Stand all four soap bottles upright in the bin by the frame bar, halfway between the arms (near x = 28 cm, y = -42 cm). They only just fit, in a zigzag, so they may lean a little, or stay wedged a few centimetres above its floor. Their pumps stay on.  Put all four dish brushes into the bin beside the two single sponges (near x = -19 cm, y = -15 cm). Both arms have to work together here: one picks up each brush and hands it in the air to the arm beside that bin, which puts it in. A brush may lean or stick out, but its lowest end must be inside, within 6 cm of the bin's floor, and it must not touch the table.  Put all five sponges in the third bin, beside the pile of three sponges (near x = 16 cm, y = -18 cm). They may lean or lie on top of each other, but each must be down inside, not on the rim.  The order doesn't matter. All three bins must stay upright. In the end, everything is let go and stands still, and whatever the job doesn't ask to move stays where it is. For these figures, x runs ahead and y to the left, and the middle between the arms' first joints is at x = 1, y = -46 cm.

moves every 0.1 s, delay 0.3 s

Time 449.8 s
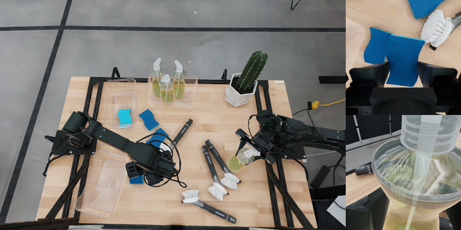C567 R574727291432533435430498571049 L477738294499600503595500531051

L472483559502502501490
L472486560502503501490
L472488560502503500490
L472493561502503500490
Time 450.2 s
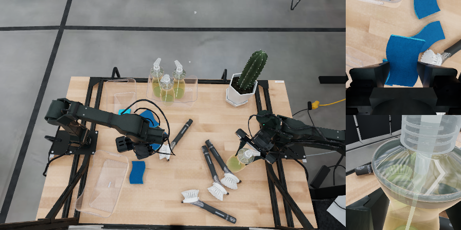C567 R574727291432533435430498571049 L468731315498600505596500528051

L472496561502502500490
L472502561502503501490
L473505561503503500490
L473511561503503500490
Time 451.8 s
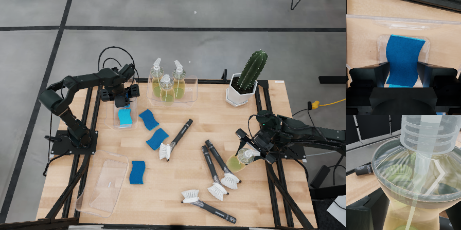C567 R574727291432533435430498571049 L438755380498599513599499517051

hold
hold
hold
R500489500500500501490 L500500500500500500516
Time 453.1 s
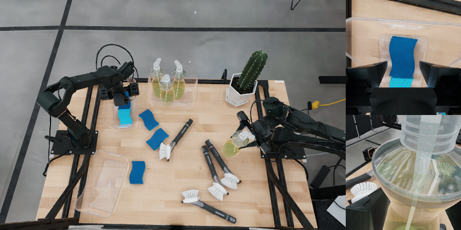C567 R563711308415534459456498590049 L438748380499599514599499516066

R465475554500520502490 L520482483500491501500
R465475555500520502490 L526484479501491501500
R465477555500520502490 L531488474501490501500
R465477555500520502490 L532490473500490501500
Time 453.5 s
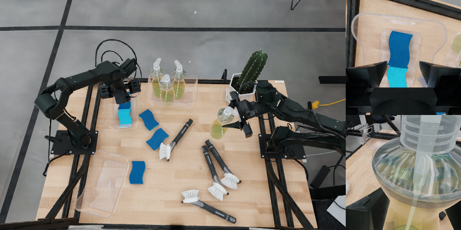C567 R549704330408535484483500599049 L442738376497599514597500523066

R465479556500521503490 L533492472500490501500
R465482555500521503490 L533493472500490502500
R466489554500521503490 L533495471500490502500
R468495553500522502490 L533496471501490501500
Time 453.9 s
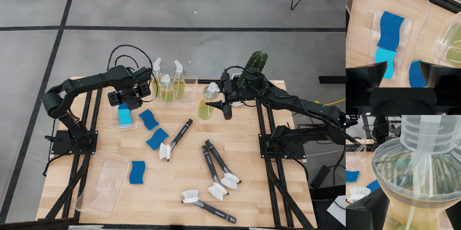C567 R534697353407535511511499599049 L455733366494599514593501536066

R476509543499521501490 L531499470501490501500
R482519533499520502490 L530502468501490501500
R490533518500512502490 L524509468501490500500
R495543506500504501490 L520514468501490500500
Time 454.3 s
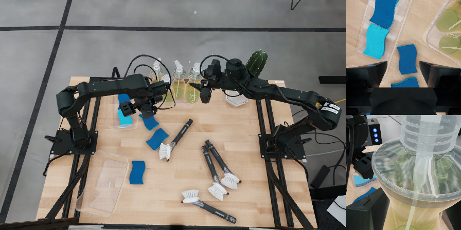C567 R521698377416535541544499590049 L470731353489598514587502549066

R498538502 L515517473501490500500
R498530501 L512518477501491500500
R498521500 L507520486501493500500
R498516500 L503520493501494500500
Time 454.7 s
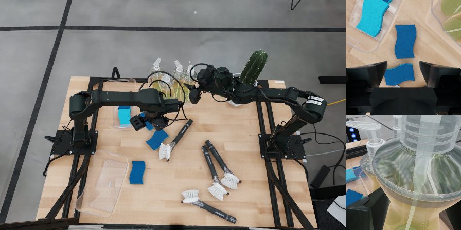C567 R518713381421536550553500585049 L478735342487598515581502559066

R499515500 L501516498501496500500
R499514501 L499512501500497500500
R499508500 L499506501
R500503500 L500502501
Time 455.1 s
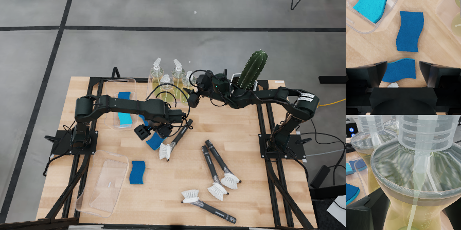C567 R518722381420534550553500585049 L480744336486598515574501567066

hold
hold
hold
hold
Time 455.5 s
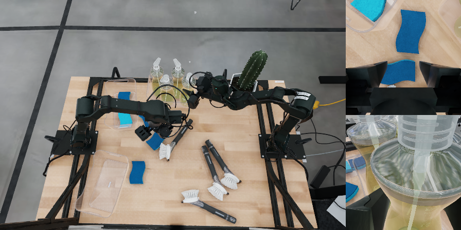C567 R518724381420533550553500585048 L480745337486598515573500568066

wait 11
R500500500500500500515 L499505503501500500514
R500500500500500500515 L498508506501500500514
R503498499500500500513 L496513510500500501509
R505498496 L495515514
R516494490 L494518514
R526490484 L494519512
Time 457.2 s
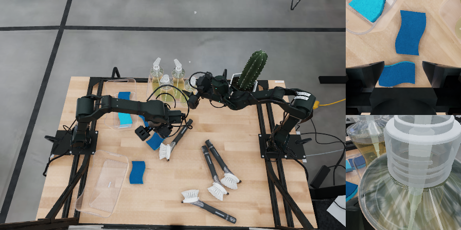C567 R518724381420533550553500585061 L480747338486598515573500568079

R535482479 L496518507
R539477477 L498516503
R535477478 L499513501
R530480482 L499511500
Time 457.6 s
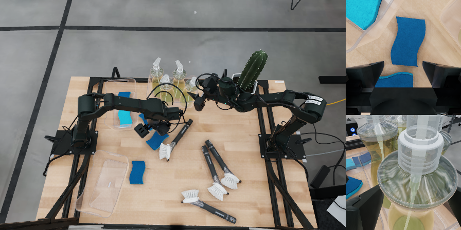C567 R528719375420533550553500585062 L477755343485598514573501569079

R522484486 L500509500
R516488490 L500509500
R508494496 L499505499
R502498499
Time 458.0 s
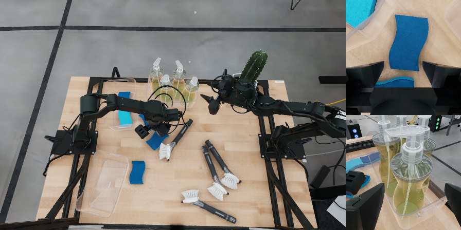C567 R540710368420533549552500585062 L477759343485598515573501568079

hold
hold
L500500500500500500460
L500500500500500500460
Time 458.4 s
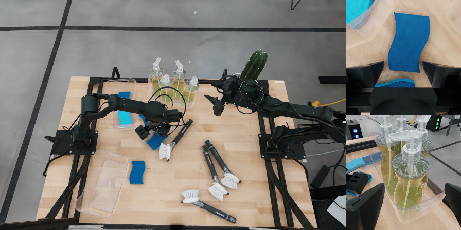C567 R541709367420533549552500585062 L477761343485598515573501568079

L500500501500500500460
L500500500500500500460
L500500500500500500460
L500500500500500500460
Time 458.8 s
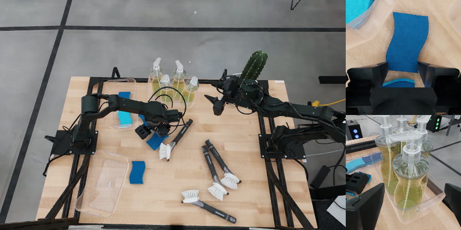C567 R541709367420533549552500585062 L477761343485598515573501568056

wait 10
L505490500
L509480500
L511462495502505500490
L510451491503509501490
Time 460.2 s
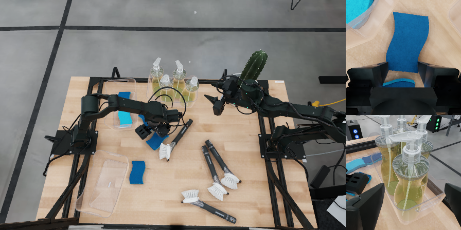C567 R541708367420533549552500585062 L478760344485598515573501568056

L499446493504511502490
L487449497504510502490
L473458511502508502490
L466466521501508501490
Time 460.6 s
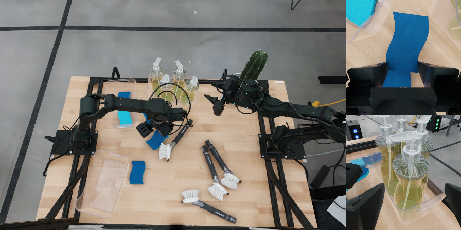C567 R541708367420533549552500585062 L481743341485597519579500561056

L456483533500509500490
L451495539499509500490
L449506541498509500490
L449511540498509499490
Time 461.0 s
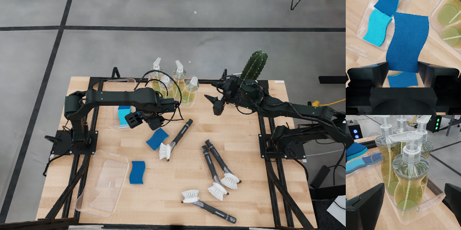C567 R541708367420533549552500585062 L470730347485596522585501553056

L454517535498509498490
L460521532498509499490
L475529520498507499490
L487536511499505499490
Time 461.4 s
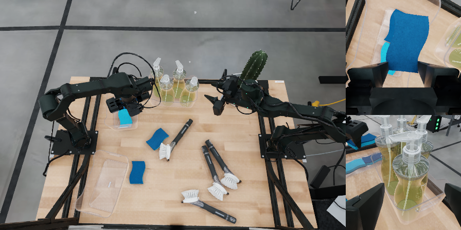C567 R541708367420533549552500585062 L447733365489597521592502540056

L496537504
L499536502
L501527501
L501521500
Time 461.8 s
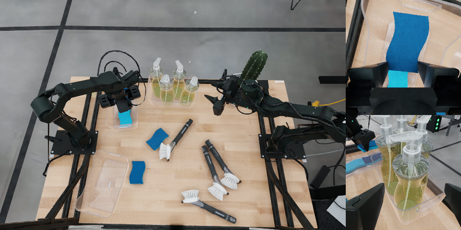C567 R541708367420533549552500585062 L439746370491598519594501534056

L501510501
L500503500
hold
hold
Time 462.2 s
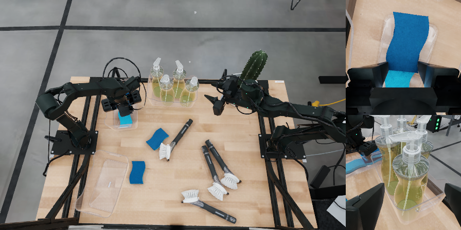C567 R541708367420533549552500585062 L439754370492598520594501533056

hold
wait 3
L500500500500500500514
L501500500500500500511
L500500500499500500510
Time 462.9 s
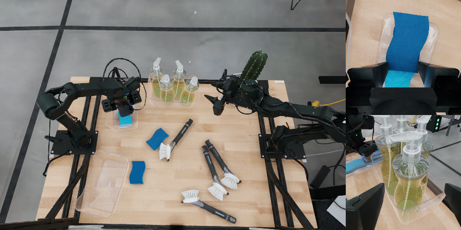C567 R541709367420533549552500585062 L439755370492598520594501533056

hold
hold
hold
L500490500
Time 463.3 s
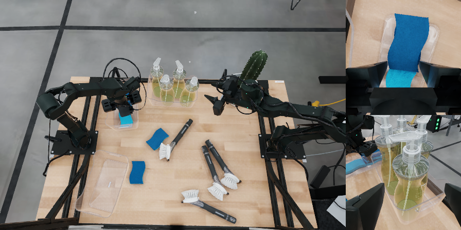C567 R541709367420533549552500585062 L439755370492598519594501534066

L500480499
L501466499500496500500
L503459497500492499500
L515461490499477497500
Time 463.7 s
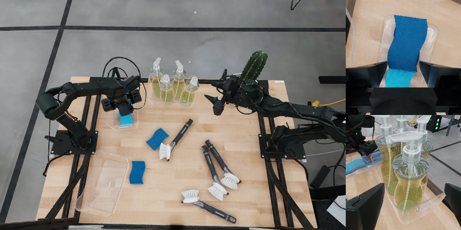C567 R541709367420533549552500585062 L439751370492598519594502534066

L526467482498465495500
L538475474497456494500
L545479468496454494500
L550486464497453494500
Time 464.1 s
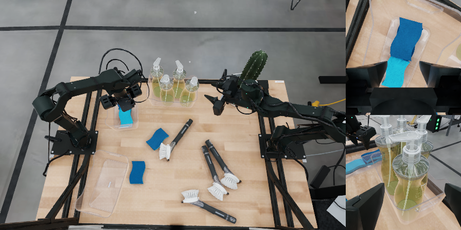C567 R541709367420533549552500585062 L445736367490598515581499558066

L552491462497451494500
L550501461497451494500
L547508461498451494500
L544516462498453494500
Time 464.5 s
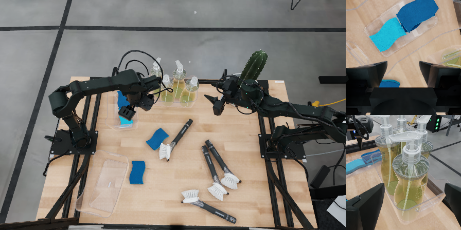C567 R541709367420533549552500585062 L462730355491599507537497593066

L541520465498454494500
L531522473498461496500
L524523481499467497500
L514521490500477497500
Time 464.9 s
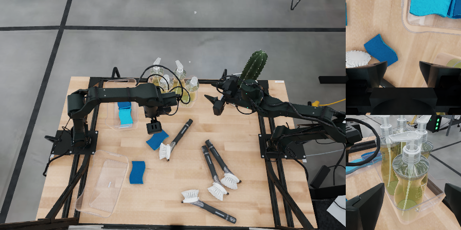C567 R541709367420533549552500585062 L481735340496600501471498596066

L508519494500485498500
L503510498500493499500
L501503500
hold
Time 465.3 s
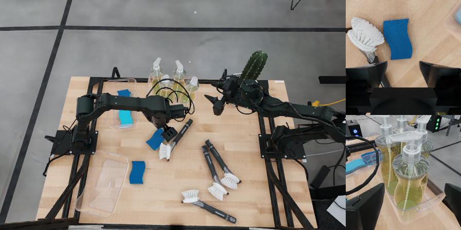C567 R541709367420533549552500585062 L490744333501600501433500575066

hold
hold
hold
hold
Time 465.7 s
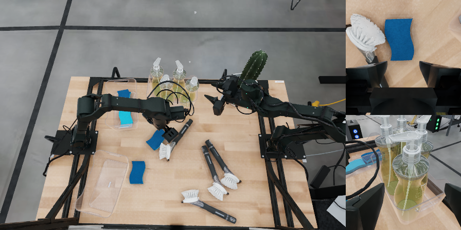C567 R541709367420533549552500585062 L490745333501600501432500573066

hold
L500508499500502500514
L500517499500503500514
L500525498500504501509
L501528499500504501500
L501525499
L501519499
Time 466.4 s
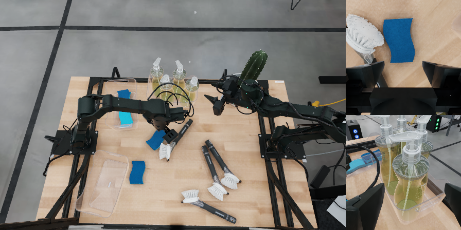C567 R541709367420533549552500585062 L490749333502600501434501575079

L500515499
L500513500
L500507500
L499502500
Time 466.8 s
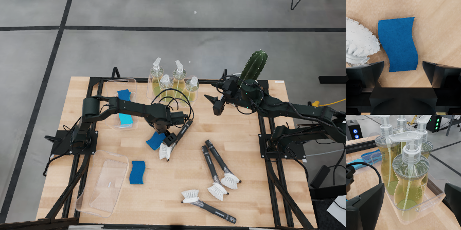C567 R541709367420533549552500585062 L490759332501600501436500577079

L499500500
hold
hold
hold
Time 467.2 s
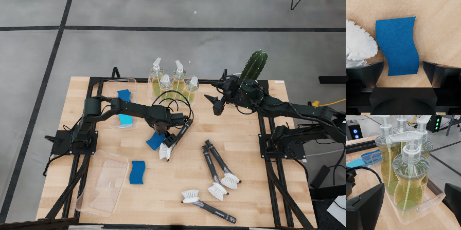C567 R541709367420533549552500585062 L490761332501600500436500577079

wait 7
L500500499500500500460
L501500500500500499460
L501500501500500499460
L500500500500500500460
L500500500500500500460
L500500500500500500460
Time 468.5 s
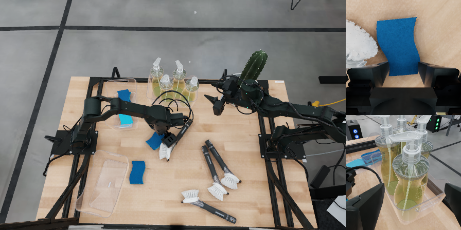C567 R541709367420533549552500585062 L490761332501600501436500577056

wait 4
L497491504
L493482508
L489467513499493500490
L485458517498488502490
